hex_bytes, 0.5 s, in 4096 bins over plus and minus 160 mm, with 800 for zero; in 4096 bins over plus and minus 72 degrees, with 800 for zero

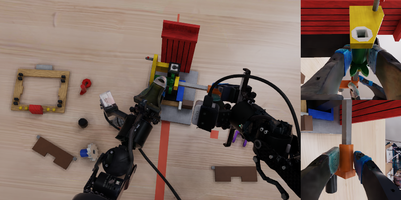R 134 785 296, -38 62 69, 14 -70 70, 16. L 26 787 317, 46 -2 89, -1 -100 -1, 18. Camera 909, 0 94 33, 100 0 0

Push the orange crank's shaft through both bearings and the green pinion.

884807855800800800FFF7F97F47FF8077FD802FFF
